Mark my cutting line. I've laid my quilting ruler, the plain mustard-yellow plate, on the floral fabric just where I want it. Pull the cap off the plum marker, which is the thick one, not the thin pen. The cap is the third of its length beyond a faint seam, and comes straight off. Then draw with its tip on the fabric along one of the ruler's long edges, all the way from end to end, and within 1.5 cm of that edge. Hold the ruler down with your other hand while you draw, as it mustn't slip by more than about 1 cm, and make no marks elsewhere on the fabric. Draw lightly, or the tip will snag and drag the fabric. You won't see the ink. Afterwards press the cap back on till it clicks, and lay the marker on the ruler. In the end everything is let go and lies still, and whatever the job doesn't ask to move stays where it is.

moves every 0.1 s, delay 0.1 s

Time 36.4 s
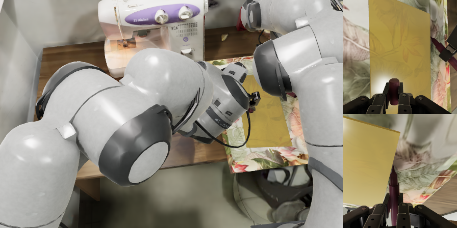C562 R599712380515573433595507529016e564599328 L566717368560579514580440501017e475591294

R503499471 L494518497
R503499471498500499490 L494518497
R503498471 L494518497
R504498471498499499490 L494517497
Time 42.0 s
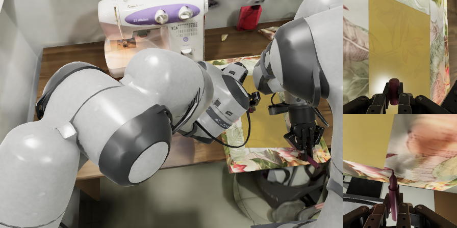C562 R603712318516561422595511529016e561572309 L567717368560579514580440501017e475591294

R496490495 L494517496
R493483498501501502490 L494515497
R490477500503502504490 L495514497
R486474506505505509490 L496509498
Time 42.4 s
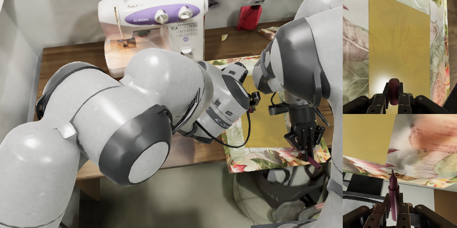C562 R602710318516560422595512529016e562571308 L567717368560579514580440501017e475591294

R482474510507507513490 L497504499
R477478514508510518490 L497496501
R472483518510513522490 L498489503
R470486522511515524490 L497482505499499501490
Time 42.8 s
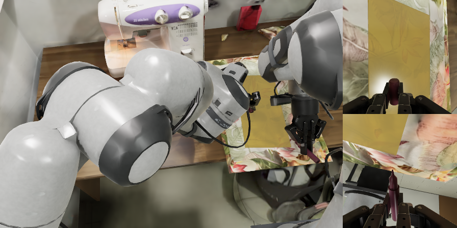C562 R599704321507564424595519525016e566566304 L567717368560579514580440500017e475591294

R470487525511515525490 L497474507498499500490
R470488527511514526490 L499469508496500497490
R469488528511514526490 L500467508495502495490
R468489529511514526490 L503468509493503493490
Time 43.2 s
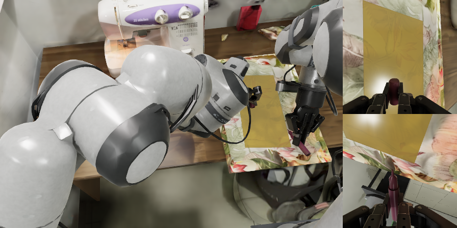C562 R592700327482570431592537514016e572564301 L568712371561578513579438500017e473589294

R468488530511514525490 L504470510492503491490
R467489530512513525490 L506472511491504490490
R467489531512513524490 L508474511490504489490
R466490531512513523490 L509476507491504490490
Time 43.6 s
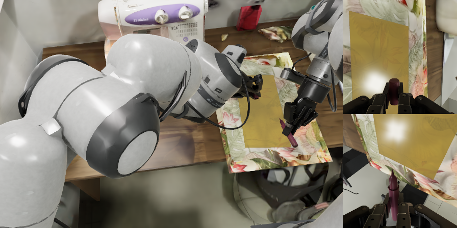C562 R584697334458568441582557507016e576563301 L569703375569572506572431501017e470588296

R467491530511512522490 L509480505492504491490
R475493524508509517490 L508488501494503494490
R480496523507507513490 L507494496496502496490
R483499523506506511490 L506498492497501498490
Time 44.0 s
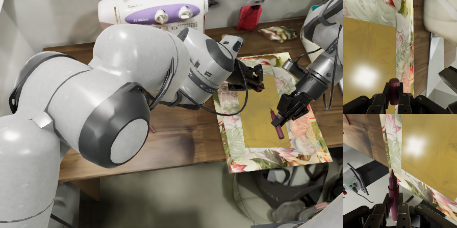C562 R576694341440563451571570504016e579564302 L571697377575566499566425503017e466588299

R485501521505505509490 L505499491497501499490
R489503520503504507490 L504500490
R493504519502503505490 L501500490
R495505519502503504490 L500501490
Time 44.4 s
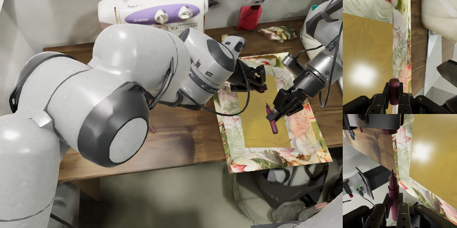C562 R572693344435561455567574504016e580564303 L573696375576565498565424504017e466588299

R496505516502502504490 L498501491
R497505516502502504490 L497501491
R497505516502502503490 L496501491
R497505516502503503490 L496501492
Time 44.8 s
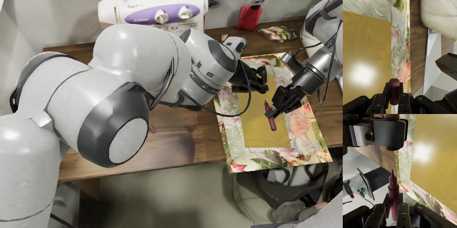C562 R572693347434561455566575504016e580565304 L574696374576565497565424504017e466588299

R497505515502503503490 L496501492
R497504513501503503490 L496501493
R497504511501502503490 L495501494
R497504510501502503490 L495501494
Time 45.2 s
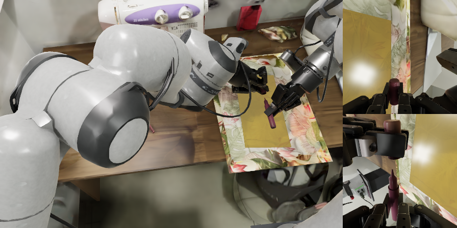C562 R572693349434561455566575504016e580566305 L574696374576565497565424504017e466588299

R497505509501502503490 L495500495
R497505509501503503490 L496498496
R497505508501503503490 L497497497
R498504507501502502490 L498496498
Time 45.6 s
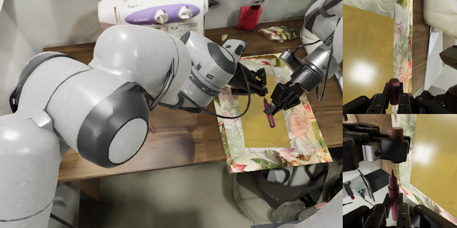C562 R571693350433560456566575504016e580567306 L573697373576565496565424505017e466588299

R499503504 L498496499
R499501503 L499498500
hold
hold
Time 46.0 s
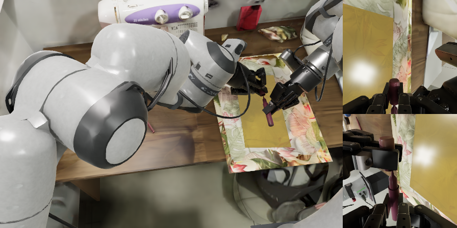C562 R571694351432559457565576503016e581568307 L573696372576565497565424505017e466586298

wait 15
R500499500 L501500499
R500499501 L502500498
R500499503 L502500497
R499499504 L502500496
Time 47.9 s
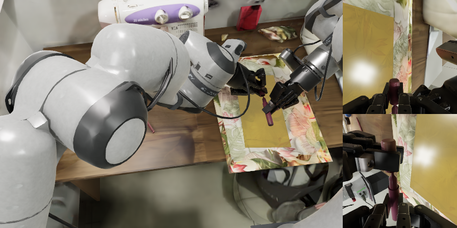C562 R571694352432559457564576504016e581568307 L573696372576565496565424505017e466586298

R500499504 L501500497
R500499504 L500500497
R499500504 L499500498
R499500504 L499501498
